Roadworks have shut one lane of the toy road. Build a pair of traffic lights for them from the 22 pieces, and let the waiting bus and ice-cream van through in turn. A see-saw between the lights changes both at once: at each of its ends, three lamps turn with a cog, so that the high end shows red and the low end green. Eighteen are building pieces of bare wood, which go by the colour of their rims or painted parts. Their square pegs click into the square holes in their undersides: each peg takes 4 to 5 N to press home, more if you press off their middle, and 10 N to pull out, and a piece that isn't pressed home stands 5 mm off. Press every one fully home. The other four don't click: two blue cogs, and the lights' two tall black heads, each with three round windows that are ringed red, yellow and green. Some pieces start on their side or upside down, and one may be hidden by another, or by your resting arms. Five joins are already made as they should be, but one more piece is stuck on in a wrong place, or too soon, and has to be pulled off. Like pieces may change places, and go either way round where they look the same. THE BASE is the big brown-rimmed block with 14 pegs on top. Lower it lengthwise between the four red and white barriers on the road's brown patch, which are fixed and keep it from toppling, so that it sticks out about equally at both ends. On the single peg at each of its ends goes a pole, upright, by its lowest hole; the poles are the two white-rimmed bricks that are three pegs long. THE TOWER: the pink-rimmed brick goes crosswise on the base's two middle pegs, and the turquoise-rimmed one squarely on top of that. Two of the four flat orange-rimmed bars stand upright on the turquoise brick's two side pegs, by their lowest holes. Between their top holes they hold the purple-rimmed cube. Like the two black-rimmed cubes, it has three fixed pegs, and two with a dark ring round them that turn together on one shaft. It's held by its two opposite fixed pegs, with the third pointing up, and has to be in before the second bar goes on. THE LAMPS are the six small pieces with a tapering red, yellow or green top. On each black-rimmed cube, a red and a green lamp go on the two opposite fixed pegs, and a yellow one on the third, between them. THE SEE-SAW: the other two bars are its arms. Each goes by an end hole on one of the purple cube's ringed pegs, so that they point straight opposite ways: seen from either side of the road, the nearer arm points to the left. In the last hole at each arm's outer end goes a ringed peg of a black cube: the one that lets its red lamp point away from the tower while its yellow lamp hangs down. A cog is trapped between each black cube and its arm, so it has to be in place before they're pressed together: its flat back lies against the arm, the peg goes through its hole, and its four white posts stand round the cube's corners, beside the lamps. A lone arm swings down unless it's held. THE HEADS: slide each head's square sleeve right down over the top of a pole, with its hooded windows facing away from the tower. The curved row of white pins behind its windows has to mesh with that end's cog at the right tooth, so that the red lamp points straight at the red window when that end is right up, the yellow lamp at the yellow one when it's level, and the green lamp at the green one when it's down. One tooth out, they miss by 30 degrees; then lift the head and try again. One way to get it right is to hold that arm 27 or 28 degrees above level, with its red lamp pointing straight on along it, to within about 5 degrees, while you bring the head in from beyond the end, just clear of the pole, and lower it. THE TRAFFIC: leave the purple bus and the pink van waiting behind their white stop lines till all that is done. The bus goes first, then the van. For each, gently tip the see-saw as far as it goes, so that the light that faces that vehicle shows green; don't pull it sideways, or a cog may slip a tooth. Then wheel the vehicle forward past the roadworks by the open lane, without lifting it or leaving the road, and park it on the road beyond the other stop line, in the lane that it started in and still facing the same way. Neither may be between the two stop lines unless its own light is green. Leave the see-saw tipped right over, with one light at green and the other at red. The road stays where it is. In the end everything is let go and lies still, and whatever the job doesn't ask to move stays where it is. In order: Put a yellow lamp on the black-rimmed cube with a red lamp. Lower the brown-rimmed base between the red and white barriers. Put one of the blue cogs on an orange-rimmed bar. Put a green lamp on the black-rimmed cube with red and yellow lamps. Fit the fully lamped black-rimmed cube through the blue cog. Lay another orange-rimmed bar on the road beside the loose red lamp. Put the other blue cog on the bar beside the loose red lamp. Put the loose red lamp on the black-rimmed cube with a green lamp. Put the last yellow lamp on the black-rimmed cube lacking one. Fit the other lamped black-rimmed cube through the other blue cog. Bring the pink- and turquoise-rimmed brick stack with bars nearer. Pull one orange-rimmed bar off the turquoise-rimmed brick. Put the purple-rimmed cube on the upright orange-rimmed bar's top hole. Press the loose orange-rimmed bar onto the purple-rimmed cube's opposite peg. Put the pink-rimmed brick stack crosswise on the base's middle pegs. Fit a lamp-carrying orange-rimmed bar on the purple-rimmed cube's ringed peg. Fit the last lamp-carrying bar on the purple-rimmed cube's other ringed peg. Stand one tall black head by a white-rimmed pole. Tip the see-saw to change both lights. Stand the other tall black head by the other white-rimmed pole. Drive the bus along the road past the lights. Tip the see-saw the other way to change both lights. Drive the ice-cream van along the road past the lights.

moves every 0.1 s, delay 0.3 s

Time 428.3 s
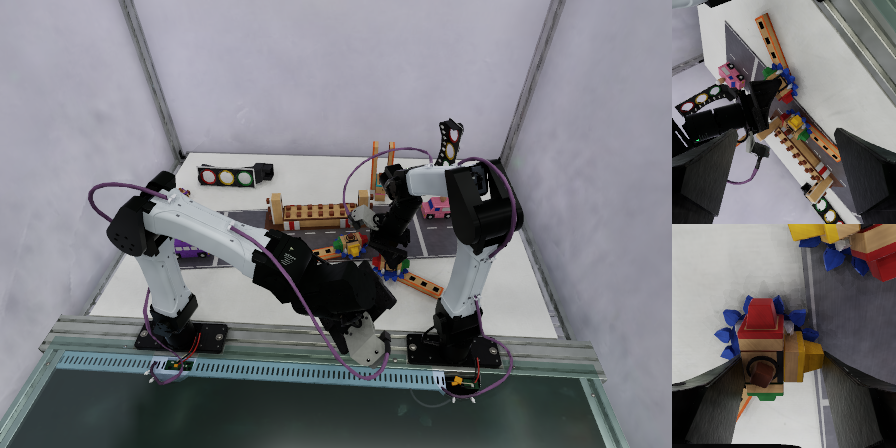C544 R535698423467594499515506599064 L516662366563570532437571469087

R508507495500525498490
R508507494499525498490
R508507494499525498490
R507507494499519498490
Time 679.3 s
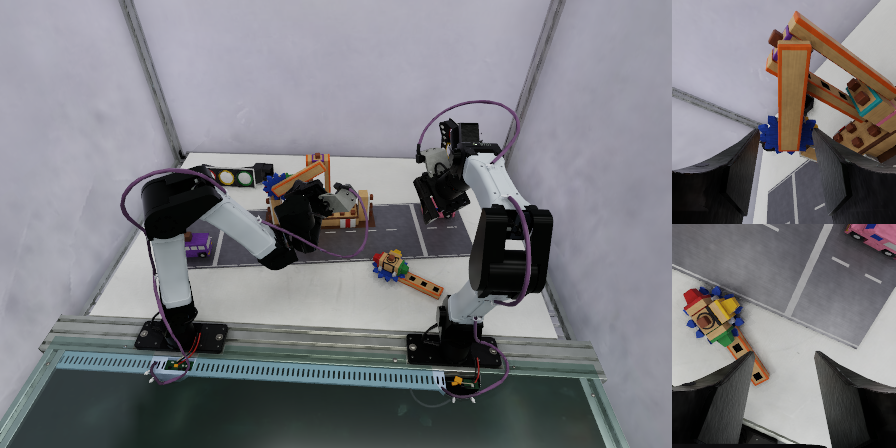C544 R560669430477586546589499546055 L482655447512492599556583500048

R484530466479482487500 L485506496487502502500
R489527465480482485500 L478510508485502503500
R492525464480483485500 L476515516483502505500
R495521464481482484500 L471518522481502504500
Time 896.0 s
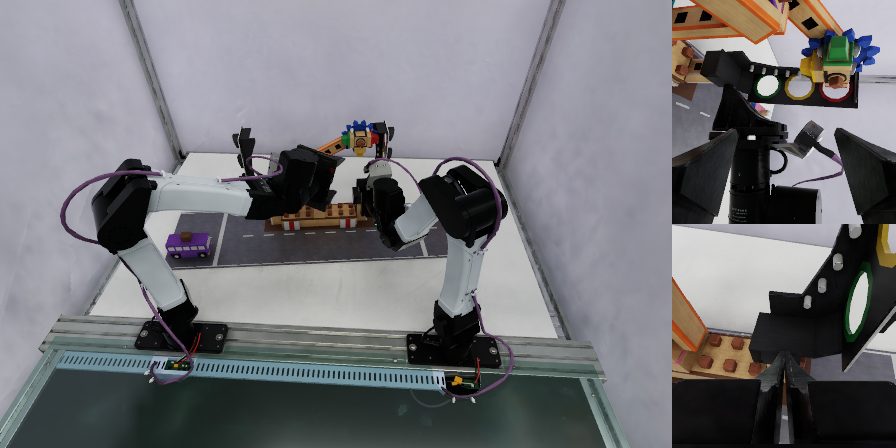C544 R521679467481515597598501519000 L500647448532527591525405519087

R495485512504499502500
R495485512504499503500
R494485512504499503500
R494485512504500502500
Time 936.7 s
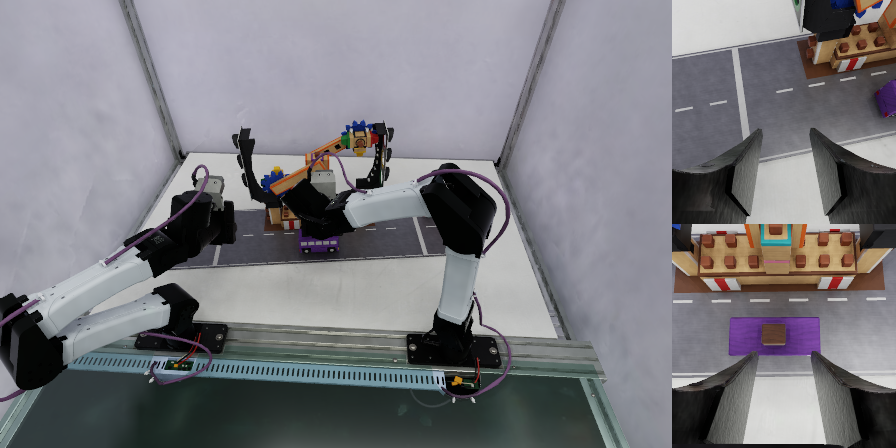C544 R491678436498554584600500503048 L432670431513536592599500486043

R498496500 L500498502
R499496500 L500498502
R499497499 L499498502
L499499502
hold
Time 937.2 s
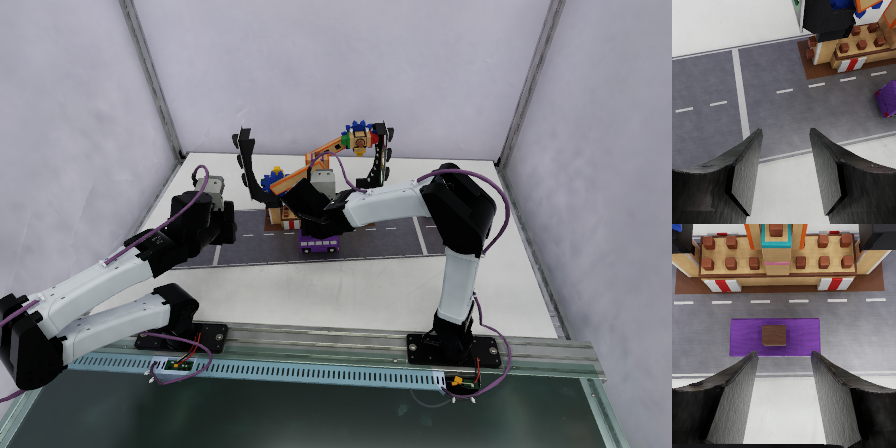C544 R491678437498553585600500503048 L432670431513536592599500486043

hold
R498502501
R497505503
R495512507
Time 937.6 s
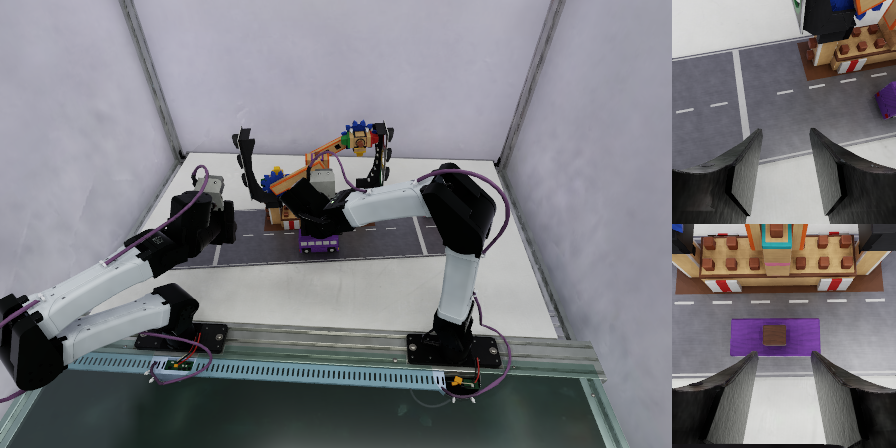C544 R491677436498553585600500503048 L432670431513535593599500486043

R493517511501499501500
R493513511
R494512511
R497512510
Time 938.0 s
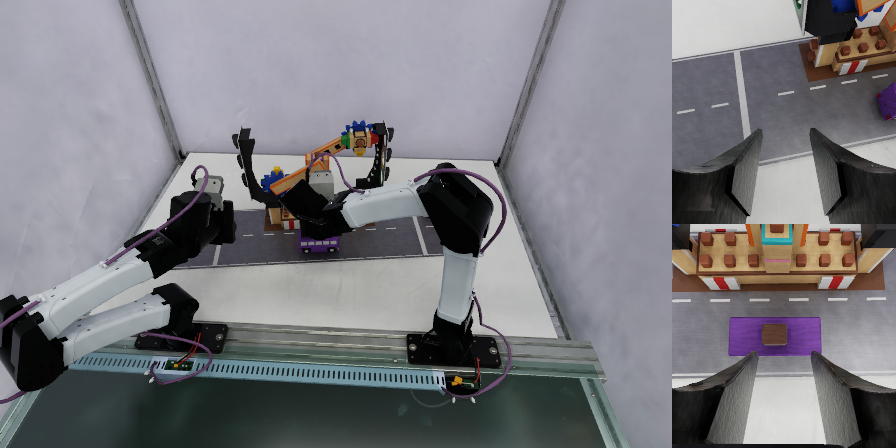C544 R490680437499554584600498503048 L432669431513535593599500487043

R499515511
R502514509
R503514508
R504514506
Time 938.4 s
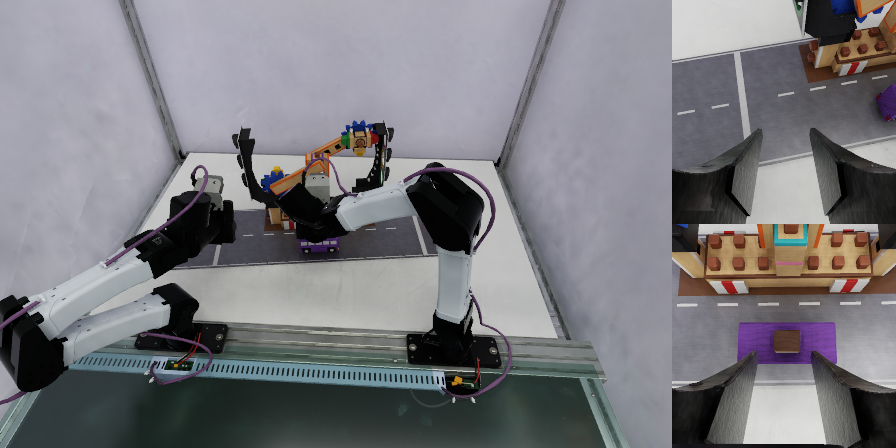C544 R487682439497552585600500503048 L432669431513534593599500487043

R504516506
R505517506
R506518505
R506519504
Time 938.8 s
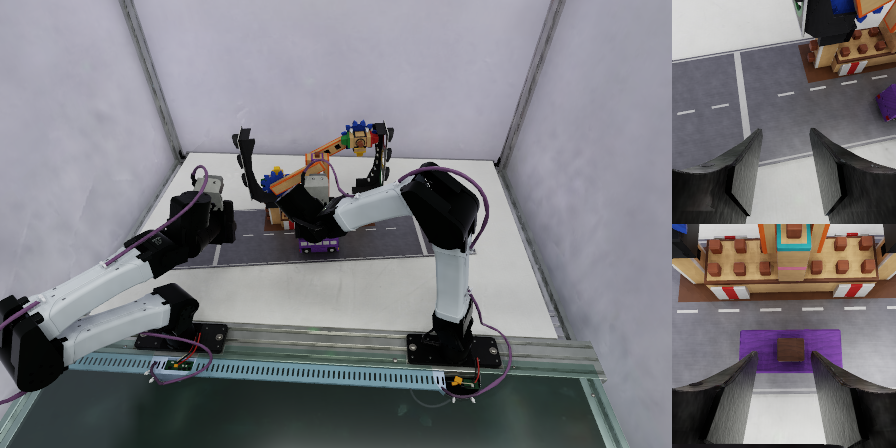C544 R487683441497551586600501503048 L432669431513534593599500487043

R505517502498498499500
R505515501498498499500
R505513500498498499500
R506512500498498499500
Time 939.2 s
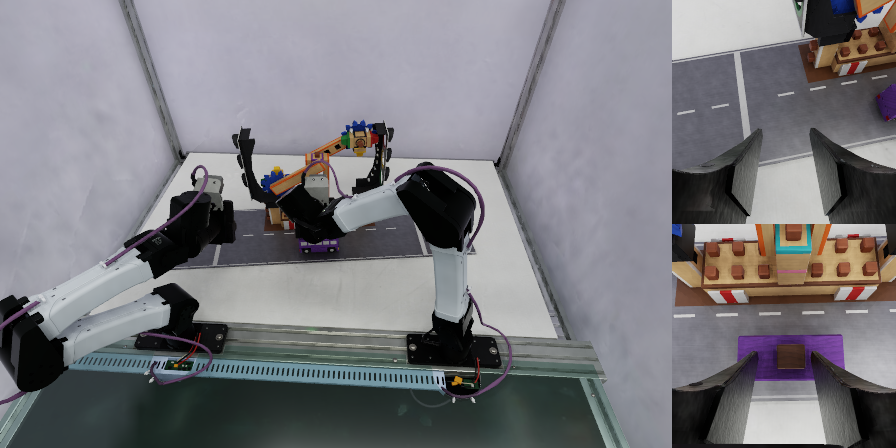C544 R487685442498551586600501502048 L432669431513534593599500487043

R506512500498498498500
R506513500497498498500
R506512500497498498500
R506512500497498498500
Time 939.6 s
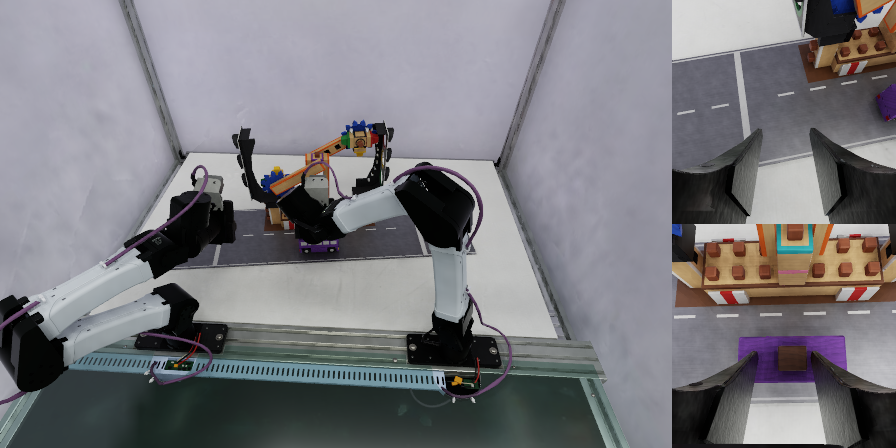C544 R486685443497550586600502502048 L432669431513534593599500487043

R506512500497498498500
R506512500497498498500
R506512500497498498500
R506511499498498499500
R503509499
R500504499
R497499500
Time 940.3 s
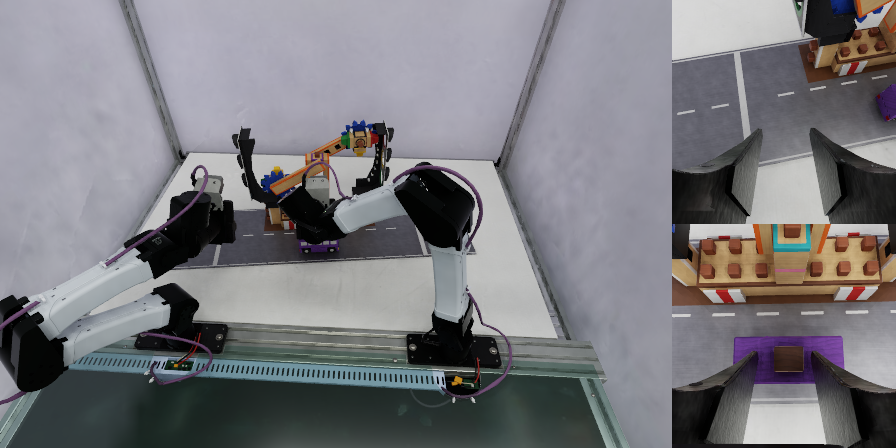C544 R487686443498551586600501502048 L432669431513534593599500487043

R498500500
hold
hold
R499499501
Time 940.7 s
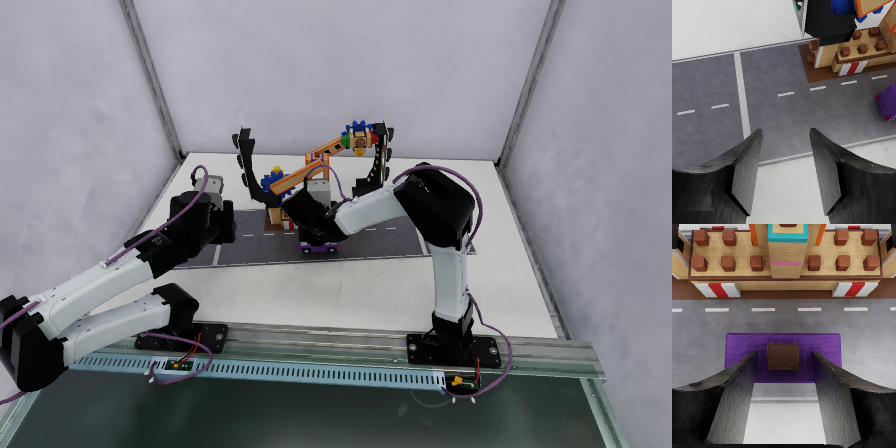C544 R488689443497552585600499504048 L432669431513534593599500487043

R498498502
R499498502
R499497502
R499499501
R499501500500500500500
hold
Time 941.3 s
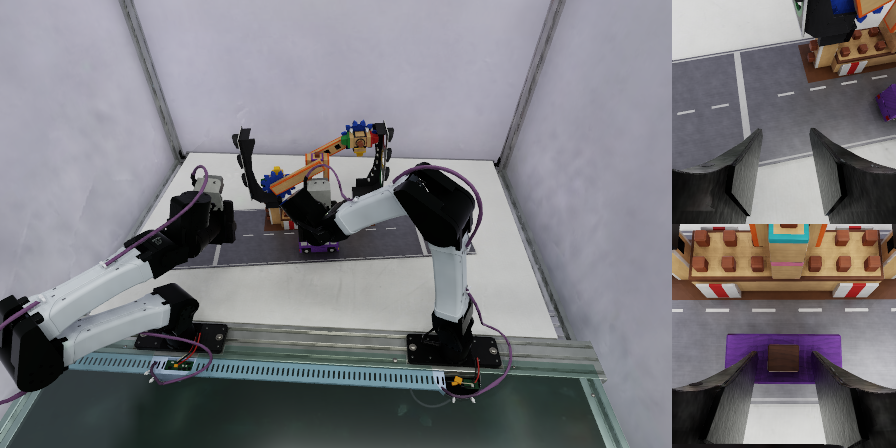C544 R488689443497552585600500504048 L432669431513534593599500487043

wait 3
R498498501
R498495501501501501500
R498496501
R498496501
R498496501
R498496501
R498496501
R498496501
R498496501
R499496501
R499497502
R500497502
R500496502
R500496501
R499497501
R499497501
R500496502
R500497502
R500497502
R499497501
R499496501
R499496501
R500497502
R500497502
R500497502
R499496501
R500496501
R499497501
R500497502
R500497502501501500460
R500497502501501500460
R500497501501501500463
R500497501501501500476
R500497501501501500476
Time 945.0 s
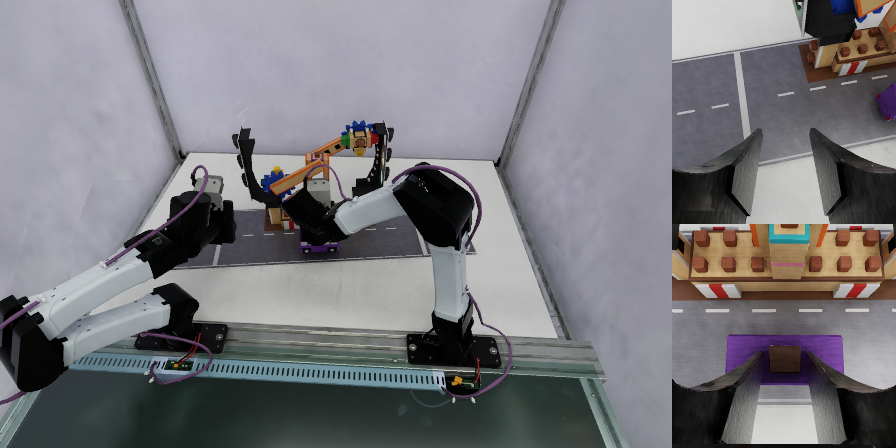C544 R488689443497552585600500504038 L432669431513534593599500487043

R500497501501501500475
R500497501
R500497501
R500497501
R500497501
R500497501
R500497501
R501497501
R501497501
R501497501
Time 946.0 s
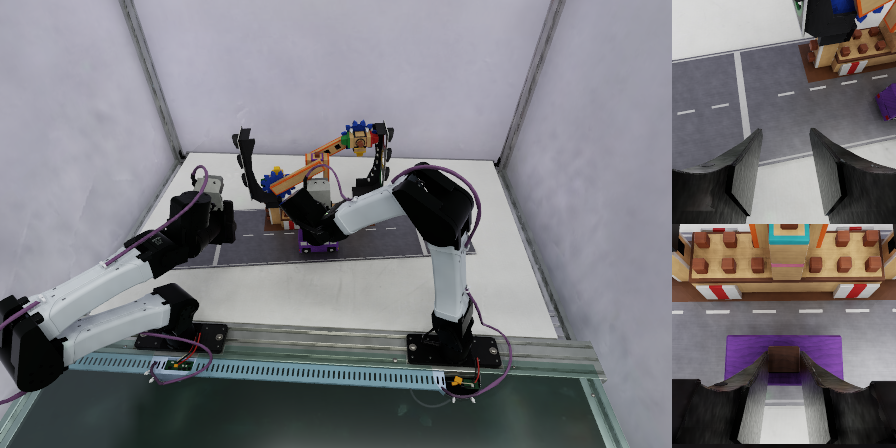C544 R488689443497552585600500503026 L432669431513534593599500487043

R501497501
R501497501
R501497501
R500497501
R500497501
R499497501
R499498500
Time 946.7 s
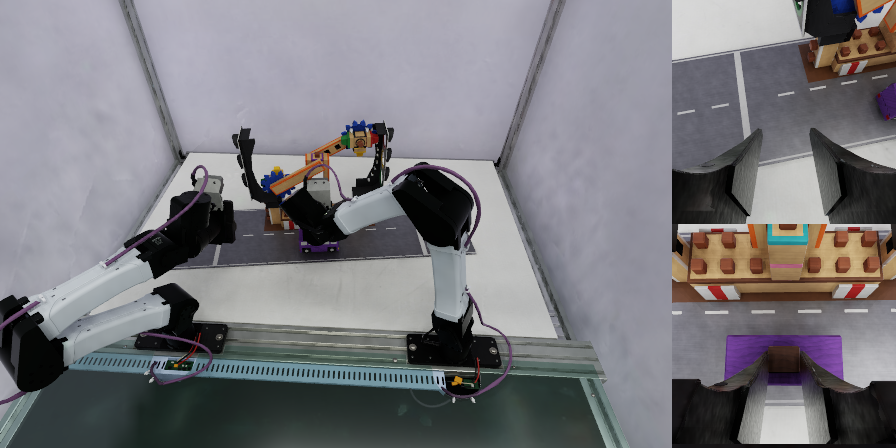C544 R488689443498552585600499503026 L432669431513534593599500487043

R499498501
R499498501
R499498501
R499498501
R499498501
R499498501
R499498501
R499498501
R499498500
R501500500
R504503500
R513505500
R523507500500500502490
R534507499
R545508499
R547508499498498500490
R543508498497496500490
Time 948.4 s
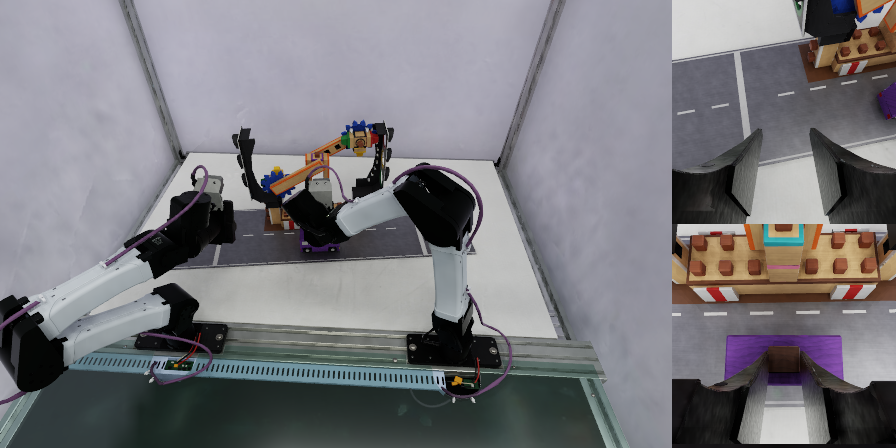C544 R489689443498551586600500503026 L432669431513534593599500487043

R540508497497494500490
R538508497497493500490
R538508497497493500490
R537507497497492500490
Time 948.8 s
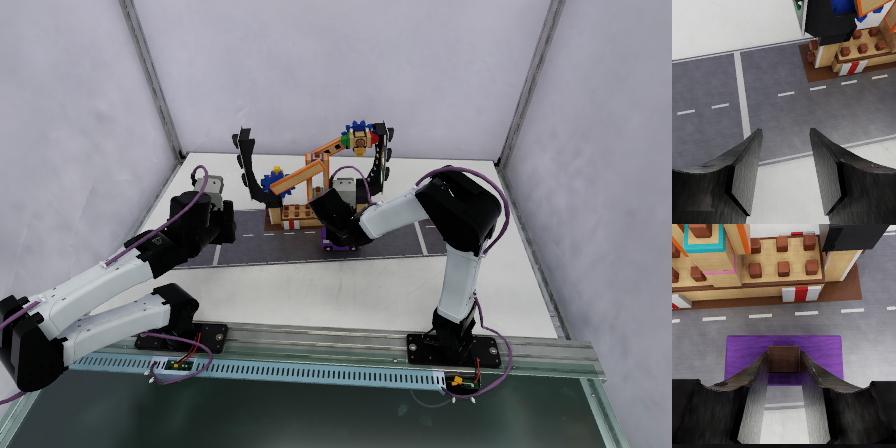C544 R504689444502549587600500498026 L432669431513534593599500487043

R536507497497491501490
R536507496497491501490
R535507497498490500490
R533507497498489500490
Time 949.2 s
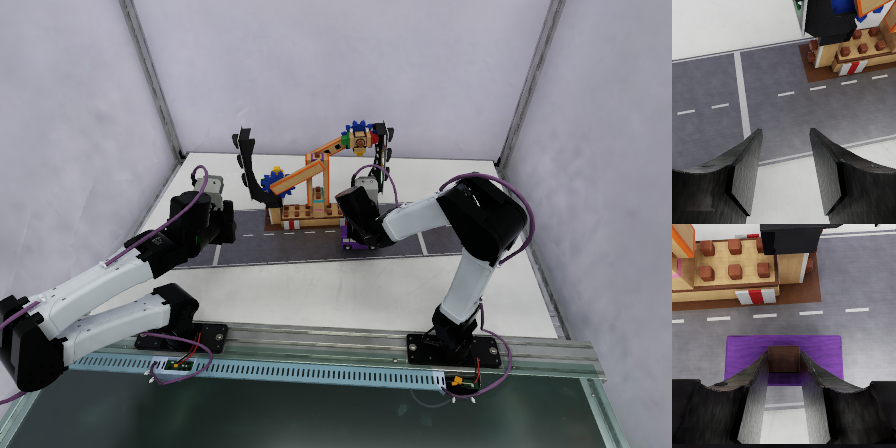C544 R519689445502550587600500498026 L432669431513534593599500487043

R531507497498489500490
R531507496498489501490
R530507496498489501490
R529507496498489501490
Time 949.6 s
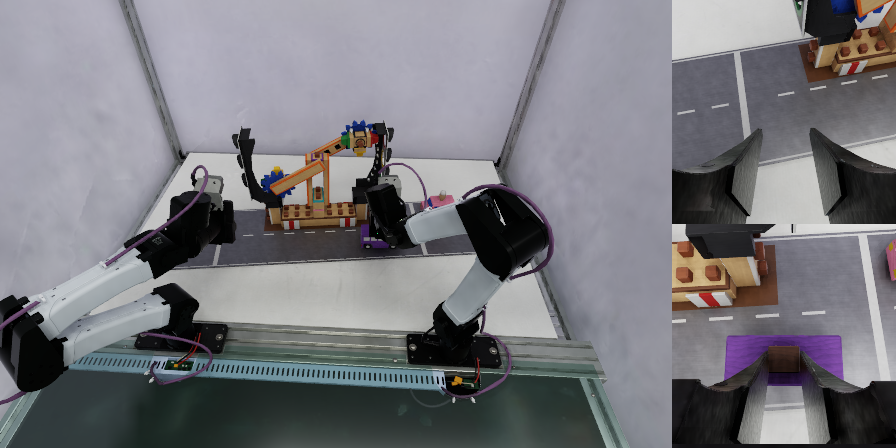C544 R533689446502551586600500498026 L432669431513534593599500487043

R528507497499489501490
R527507497499489501490
R527507496500489501490
R526507496499489501490
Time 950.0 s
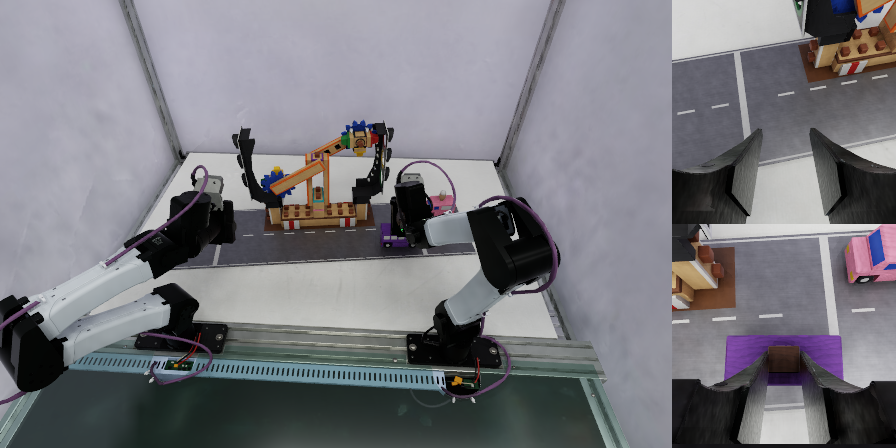C544 R547689447502551586600500498026 L432669431513534593599500487043

R525507496499489501490
R525507496499489501490
R523507496500489501490
R519507496500489501490
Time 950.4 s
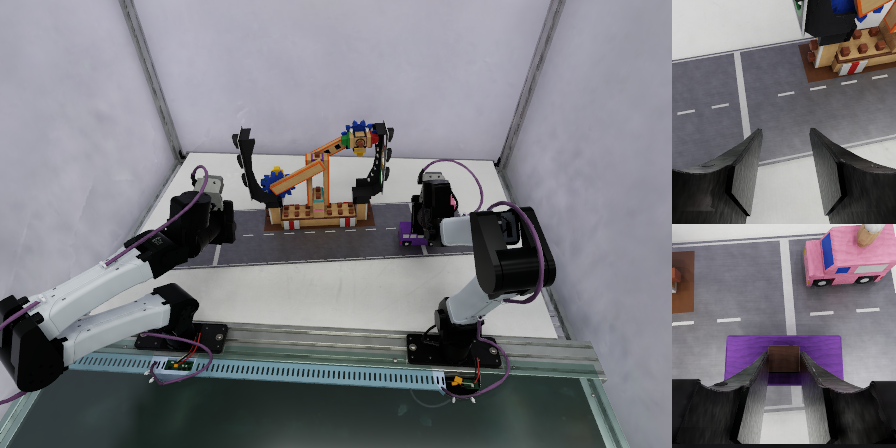C544 R560689448503552586600500497026 L432669431513534593599500487043

R511507497500489501490
R506507498499489502490
R503507498499489502490
R503507498499490502490
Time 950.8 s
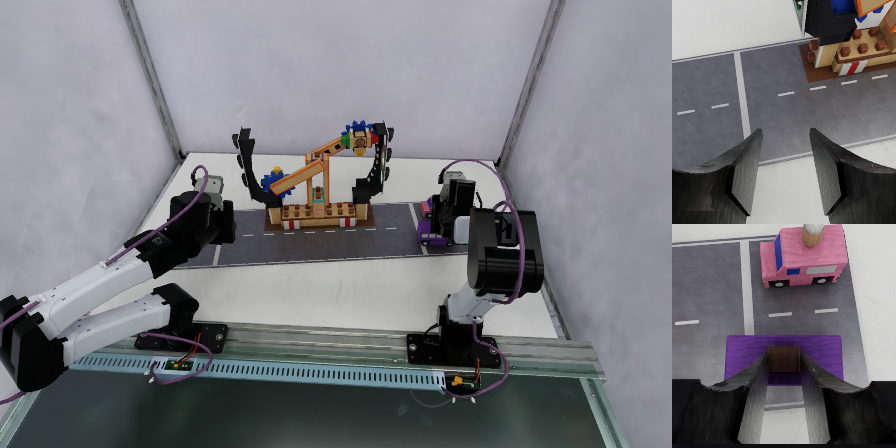C544 R572689448504551586600499495026 L432669431513534593599500487043

R502507498499491501490
R500506498499492501490
R497507498498492501490
R497507498498492501490
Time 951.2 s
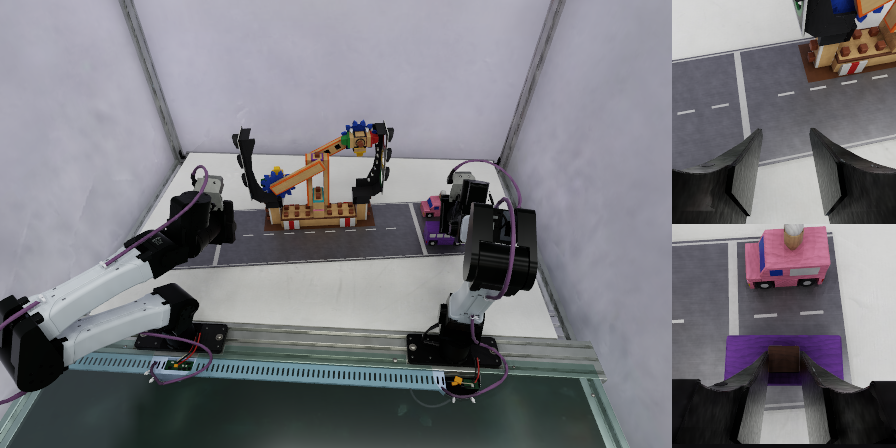C544 R577689448502551586600500498026 L432669431513534593599500487043

R498507498498493502490
R500507497498493502490
R498507497498493502490
R495507497498493502490
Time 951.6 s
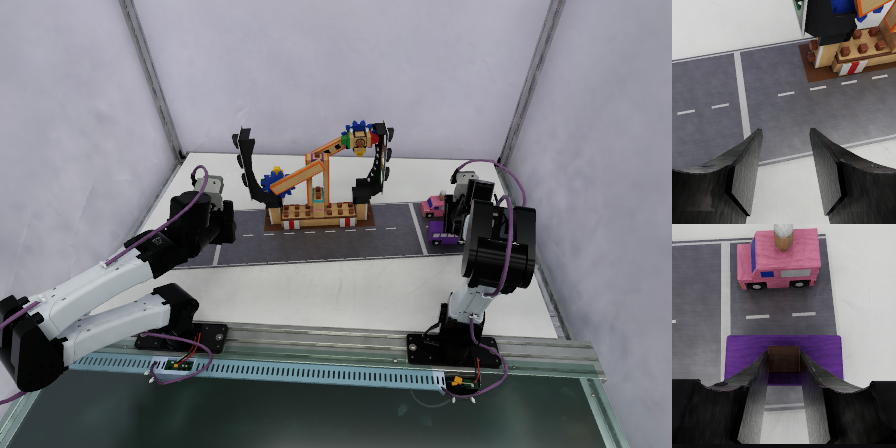C544 R579689448502551586600499498026 L432669431513534593599500487043

R491507497498493502490
R490507497498493502490
R490507496498493502490
R490507496498493502490
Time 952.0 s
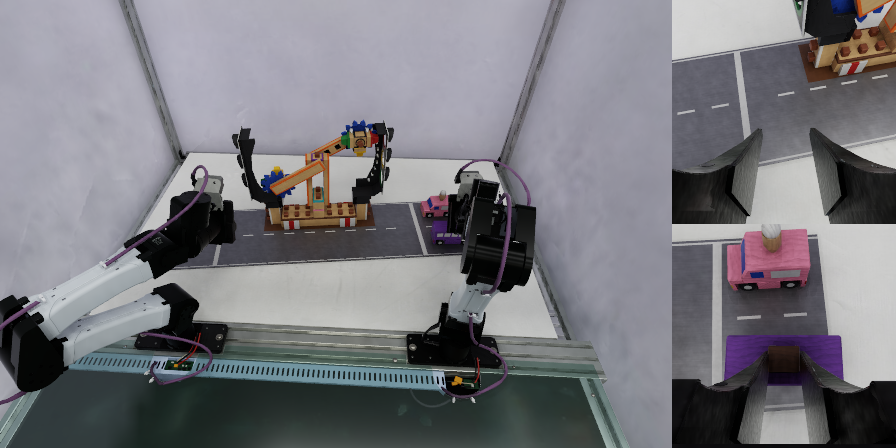C544 R582689449503551586600499498026 L432669431513534593599500487043

R490507497498493502490
R490507496498493502490
R490507496498493502490
R490507496498493502490
R490507496498493502490
R490507496498493502490
R490507496498493503490
R491507496498494503490
R493507496498496502490
R496506496498498502490
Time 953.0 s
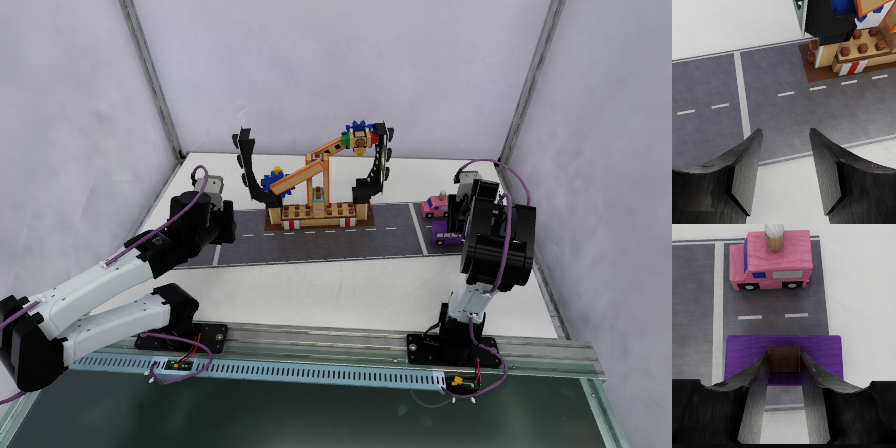C544 R581689449501550586600498500026 L432669431513534593599500487043

R496507496498498502490
R496506496498498502490
R496506496498499502490
R497506496
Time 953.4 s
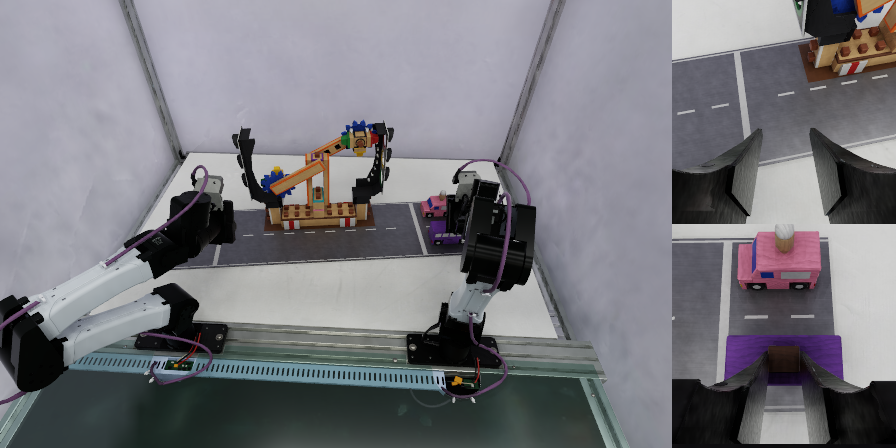C544 R580689449498550586600499503026 L432669431513534593599500487043

R498506496
R498506496
R498506496
R497506496
R498506496
R498506496
R498503498499500501490
R499501500500500500490
R499501500500500500524
R499501499500500500524
R499501499500500500522
hold
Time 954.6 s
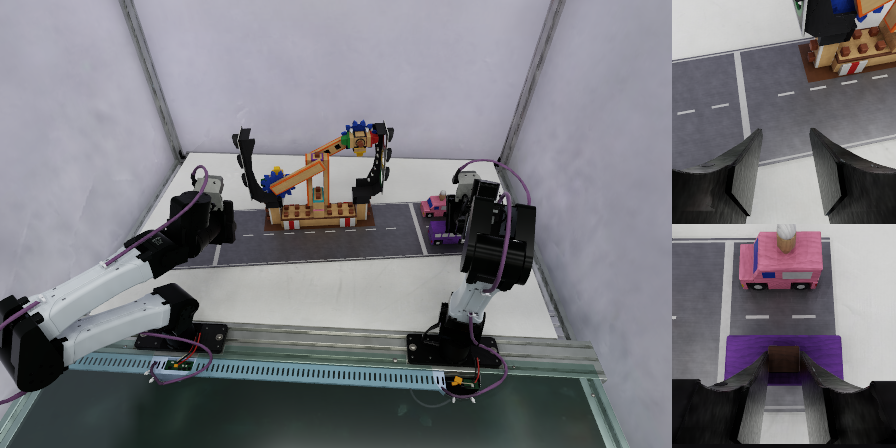C544 R580689449497550586600499503026 L432669431513534593599500487043

hold
hold
hold
R500498498
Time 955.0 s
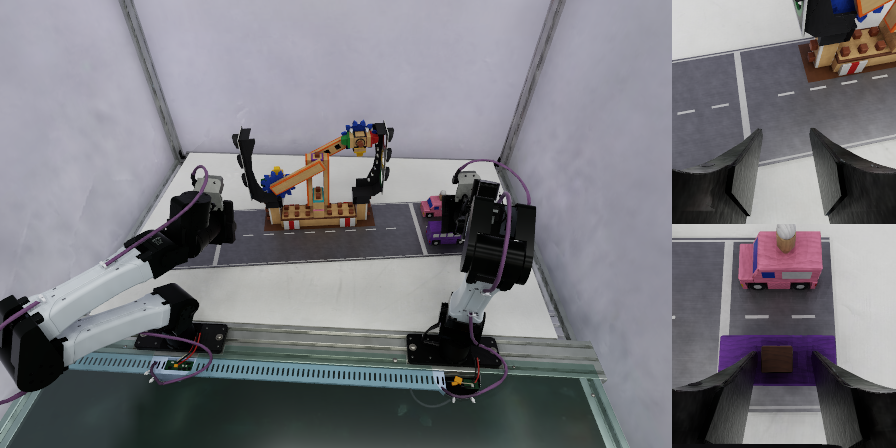C544 R580689449498550586600499503049 L432669431513534593599500487043

R500495497499501501500
R501487493
R501478490
R500467489
R500458490
R494451491501500500500
R489448490499499500500
R482444492497499501500
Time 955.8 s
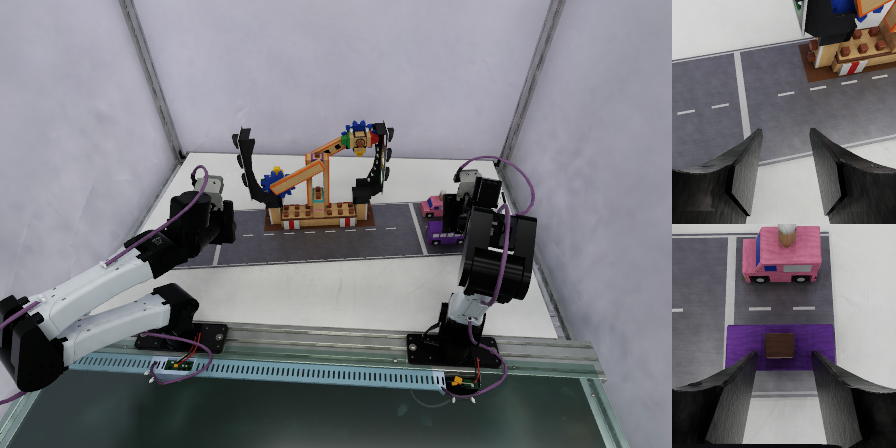C544 R580684445498552586600500503049 L432669431513534593599500487043

R475440494496499501500
R470440495495500502460
R469442495495502502460
R469444495495503502464
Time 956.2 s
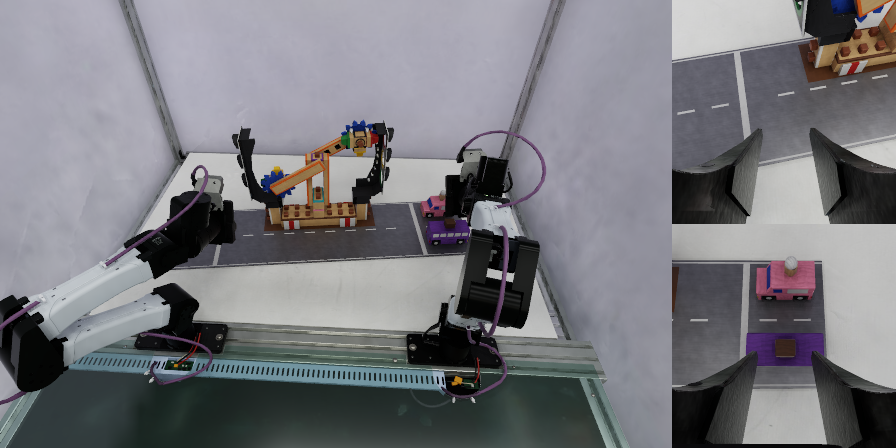C544 R577667444497549587600498504049 L432669431513534593599500487043

R469446495495504502492
R468448498494504502500
R467450499495505502500
R464452502496506502500
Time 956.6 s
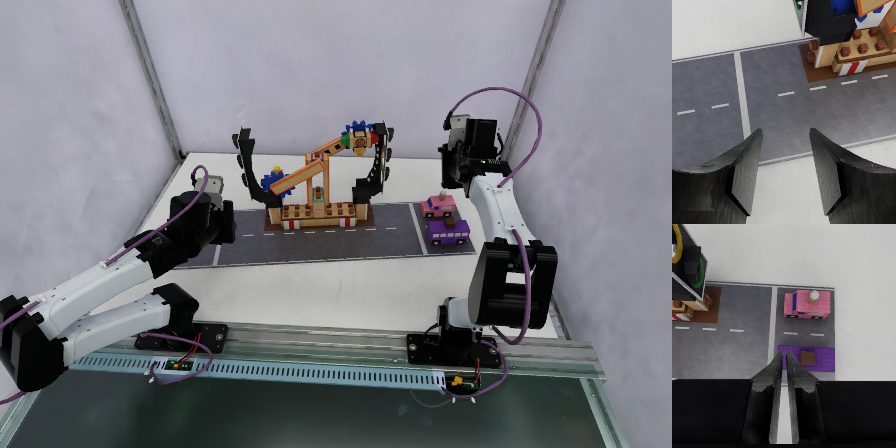C544 R566646445494550587600497509002 L432669431513534593599500487043

R462454504497506502500
R460459507499506502500
R458462511500507502500
R461472512500507502500
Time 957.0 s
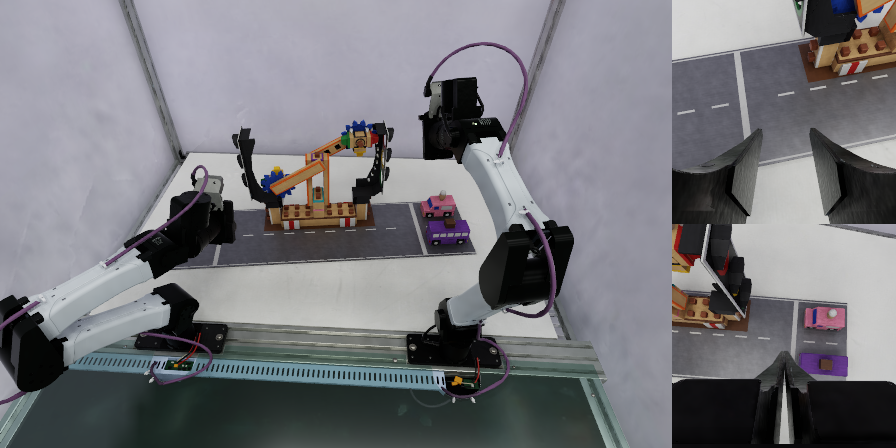C544 R554631447491551585599497512000 L432669431513534593599500487043

R464478513501507502500
R469483512502507502500
R468487513502507502500
R465488515504506503500
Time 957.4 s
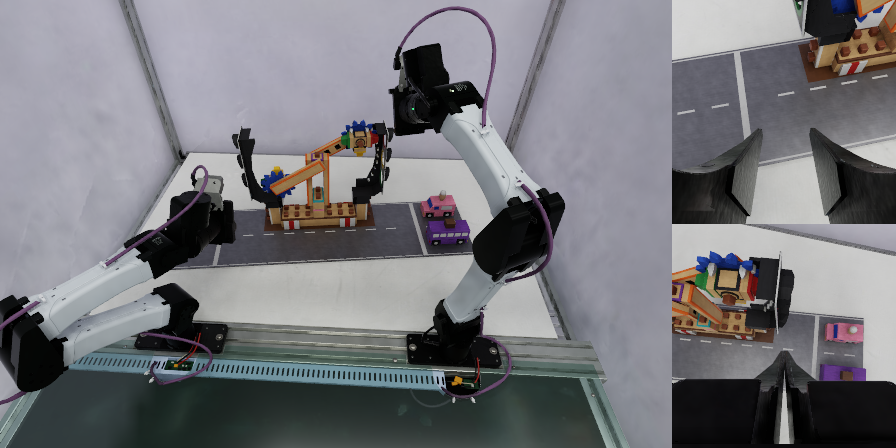C544 R538618451490551585599498513000 L432669431513534593599500487043

R466490516504506503500
R466495517504505503500
R465495519505505504500
R469496518505505504500
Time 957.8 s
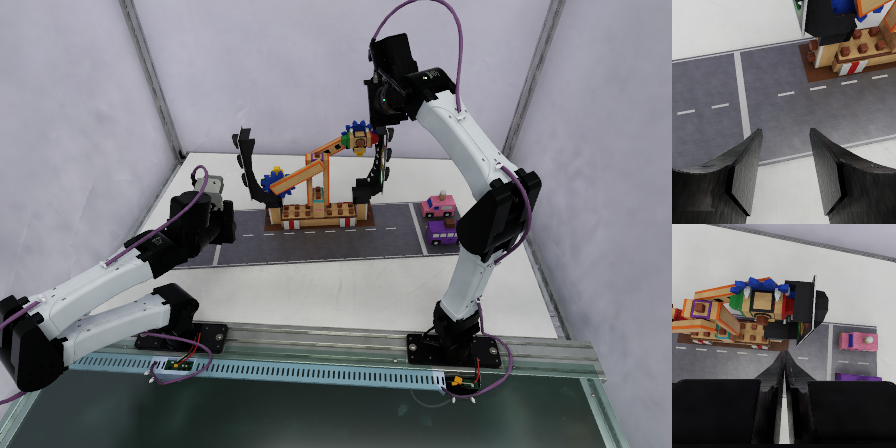C544 R524616457491551585599497512000 L432669431513534593599500487043

R468498520506505505500
R467498522506505505500
R469498522507504506500
R471498522507504506500
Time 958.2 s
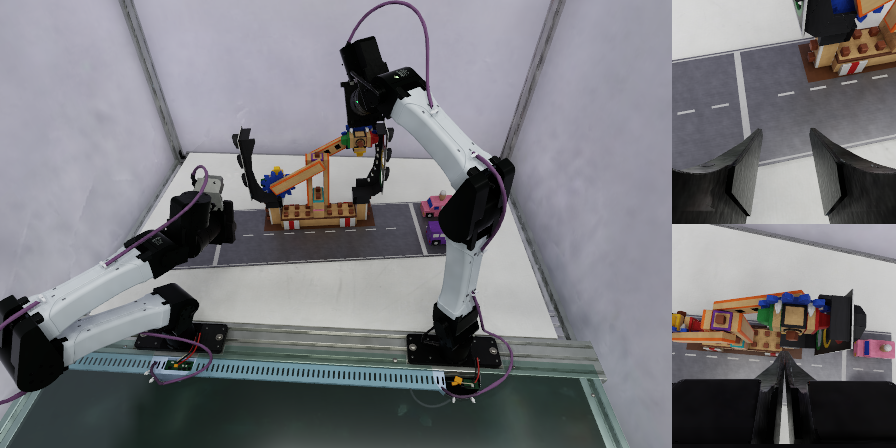C544 R513619461492552585599496512000 L432669431513534593599500487043

R476500520507504506500
R478500520507504506500
R480500520507504506500
R482501520506504506500
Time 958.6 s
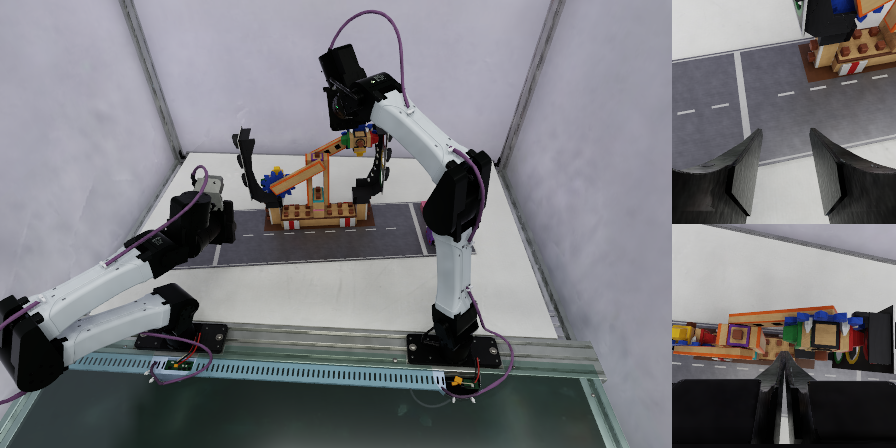C544 R505623466492552585599496512000 L432669431513534593599500487043

R487498515506503505500
R490497514506503505500
R492496514506503505500
R493498513505503505500
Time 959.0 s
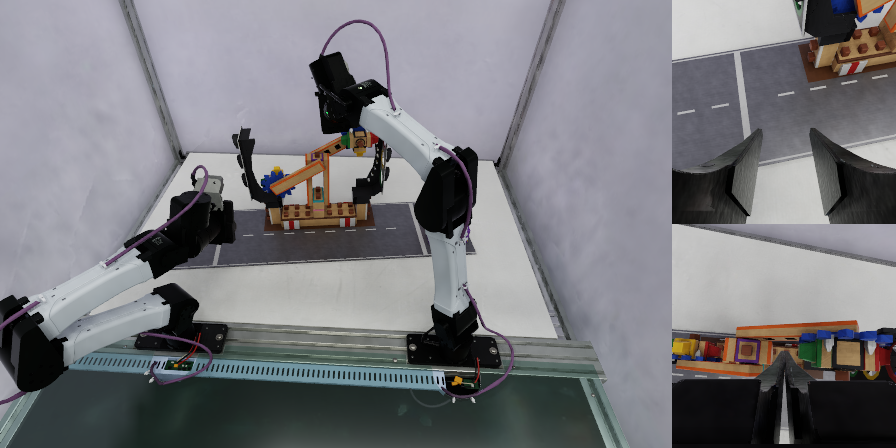C544 R500629472492551586599496511000 L432669431513534593599500487043

R495503513504503503500
R496506513503503503500
R498507512502503502500
R498507512502503502500
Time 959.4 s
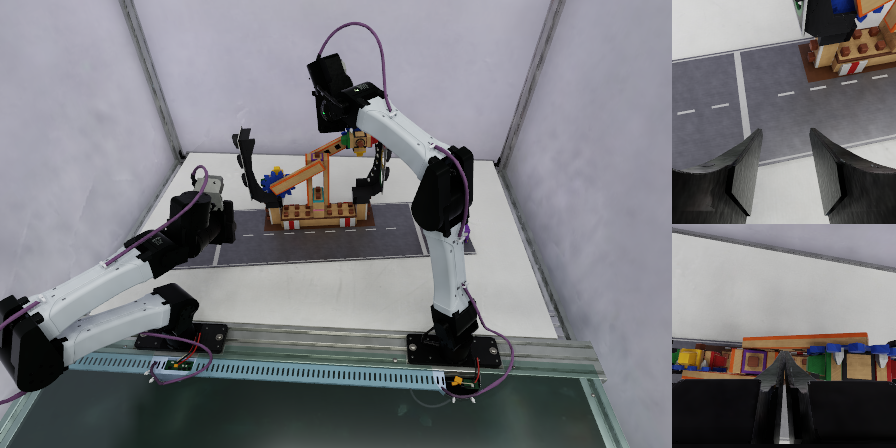C544 R498629475491548587599498511000 L432669431513534593599500487043

R498508512502502502500
R499507512502503502500
R500505510502503502500
R501503509502502502500
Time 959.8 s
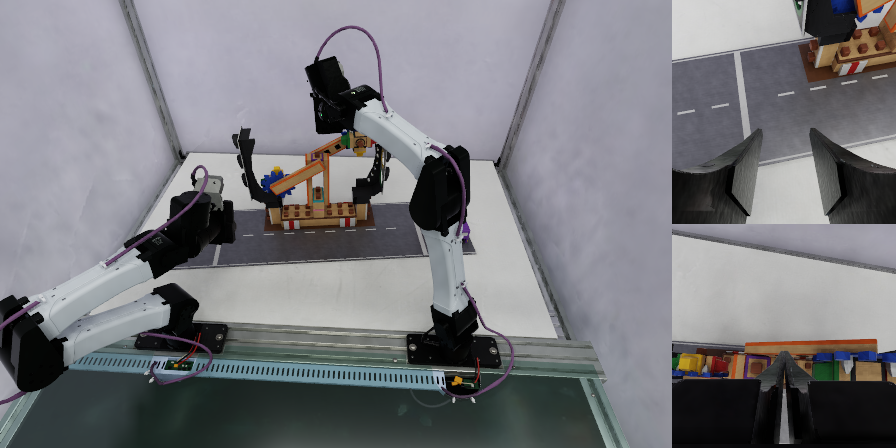C544 R496630476491548587599498511000 L432669431513534593599500487043

R501502507502502502500
R502501507502502502500
R502500506502502502500
R502499506502502502500
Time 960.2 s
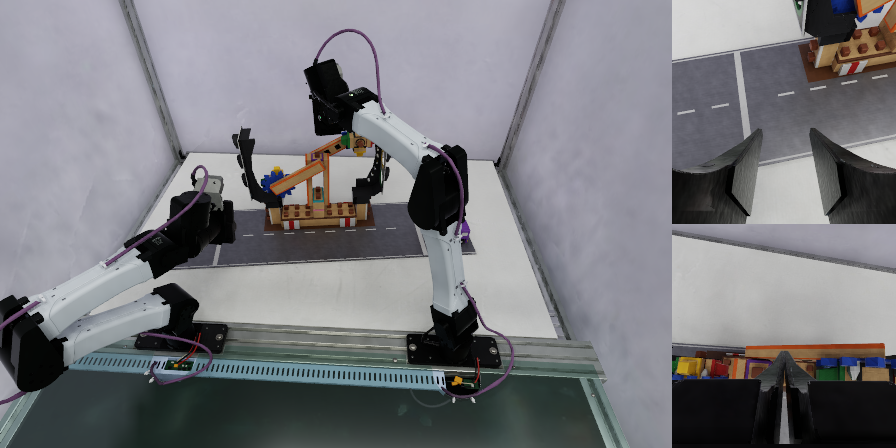C544 R496632477491548587599499511000 L432669431513534593599500487043

R502500505502502502500
R502500505501502502500
R502500505501502502500
R502499505501502502500
